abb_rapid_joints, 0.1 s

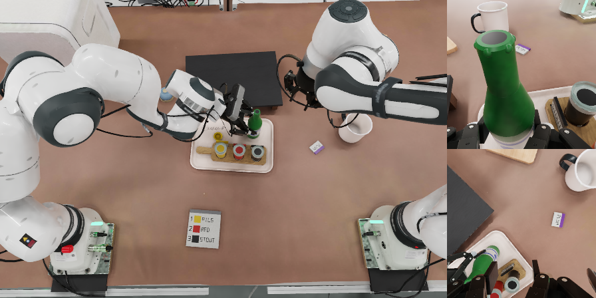R joints 42 -13 1 -136 1 125 84, 346 -198 259, 0 0 -100, -63 -77 0, 48. L joints -37 37 -17 -110 -90 148 139, 358 -78 68, -19 -77 -61, -97 25 0, 53. Camera -96 26 1037, 35 1 -94, -1 -100 -2
T_ROB_R: MoveAbsJ [42.1,-12.5,0.7,-135.6,0.7,124.5,83.6], vmax, fine, tool0;
T_ROB_R: g_MoveTo 47.7;
T_ROB_L: MoveAbsJ [-36.5,37.5,-16.5,-110.5,-90.5,148.1,138.7], vmax, fine, tool0;
T_ROB_L: g_MoveTo 52.8;

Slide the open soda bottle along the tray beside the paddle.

T_ROB_R: g_MoveTo 48.0;
T_ROB_L: MoveAbsJ [-36.6,37.6,-16.5,-110.6,-90.1,148.2,138.4], vmax, fine, tool0;
T_ROB_L: g_MoveTo 18.8;
